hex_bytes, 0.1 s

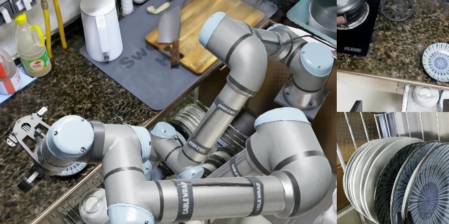R 17 1460 911, 36 61 70, -60 73 -33, 6. L -299 917 496, -42 87 26, 55 1 84, 88. Camera 1337, 0 81 58, 100 0 0

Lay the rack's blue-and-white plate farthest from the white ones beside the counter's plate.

8087DF7BF7FB80280CFF9800800800800800800000
